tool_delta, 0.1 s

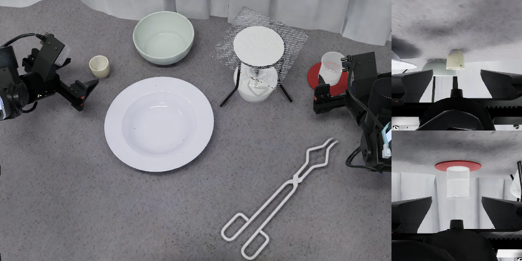R 263 813 579, -17 35 92, -98 0 -19, 87. L -285 820 611, 57 50 65, -76 0 65, 88. Camera 877, -4 87 49, 100 4 0

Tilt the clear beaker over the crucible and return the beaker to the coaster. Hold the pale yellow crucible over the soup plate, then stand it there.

R511502514499500500497 L498496520500500500496
